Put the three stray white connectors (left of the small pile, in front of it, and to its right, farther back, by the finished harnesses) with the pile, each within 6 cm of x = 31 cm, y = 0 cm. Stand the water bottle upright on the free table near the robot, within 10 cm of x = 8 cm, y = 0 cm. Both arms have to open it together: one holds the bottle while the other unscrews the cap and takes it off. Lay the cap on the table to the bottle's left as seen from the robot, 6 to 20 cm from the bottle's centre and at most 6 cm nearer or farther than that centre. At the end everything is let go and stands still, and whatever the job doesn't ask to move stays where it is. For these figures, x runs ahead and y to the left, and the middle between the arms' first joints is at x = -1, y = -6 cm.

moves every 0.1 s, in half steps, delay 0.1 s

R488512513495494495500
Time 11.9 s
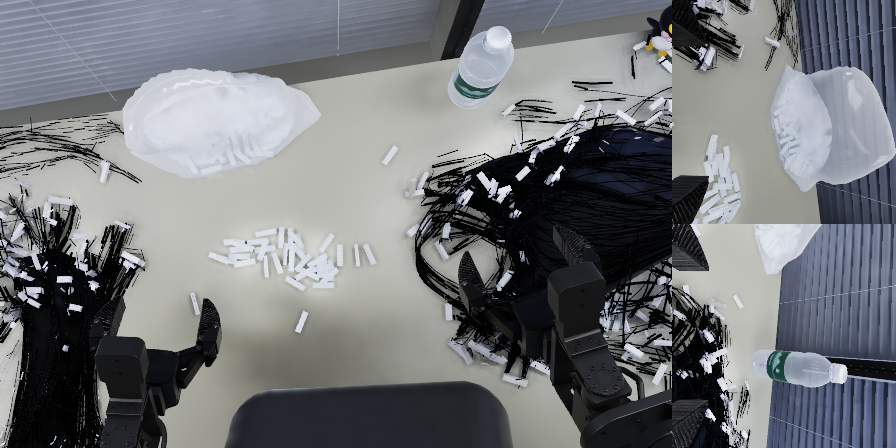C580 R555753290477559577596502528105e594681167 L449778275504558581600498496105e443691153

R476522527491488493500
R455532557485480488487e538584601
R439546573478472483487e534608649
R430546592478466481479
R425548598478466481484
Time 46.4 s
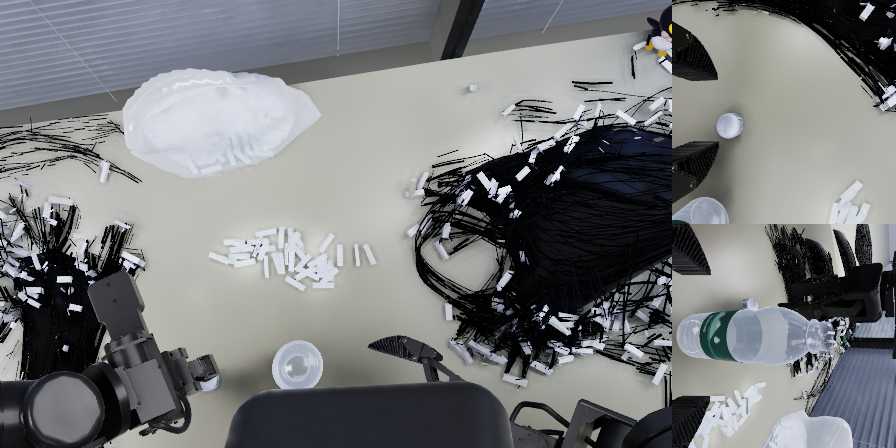C580 R507771244416546528532501595100e621686199 L454782245500600499591501541055e388665231

hold
hold
hold
hold
hold
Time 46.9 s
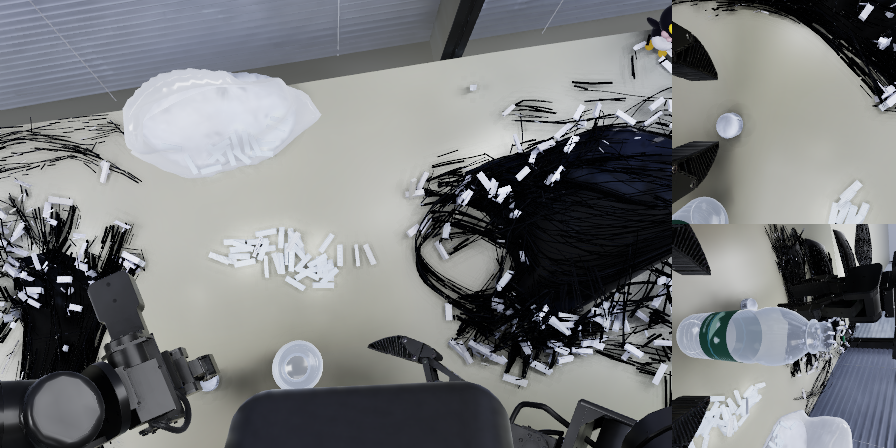C580 R507771244416546528532501595100e621686199 L454782245500600499591501541055e388665231

done
